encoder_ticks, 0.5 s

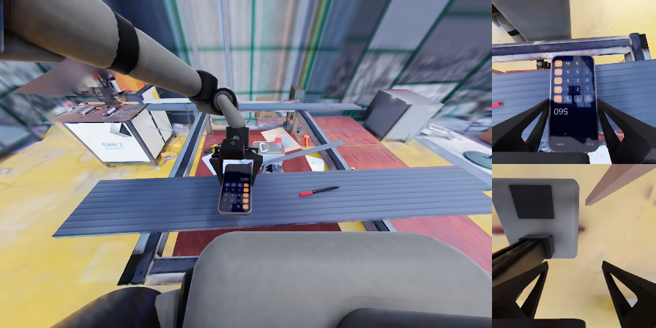R joints 56 35 -7 -92 19 23 9, -5 -213 -315, 6 0 -100, 1 -100 0, 89. L joints -112 33 -113 -88 40 -68 -84, 283 84 297, -57 2 -82, 5 100 -1, 78. Torso joints 709. Base. Camera 64 62 585, 70 -1 -72, 0 -100 1
2683,2441,1964,999,2259,2315,2146,89,775,2422,762,1046,2502,1280,1091,78,709,0,0,2048

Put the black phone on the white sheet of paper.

2683,2441,1964,999,2259,2315,2146,89,778,2457,733,1090,2572,1383,1115,38,709,0,0,2048
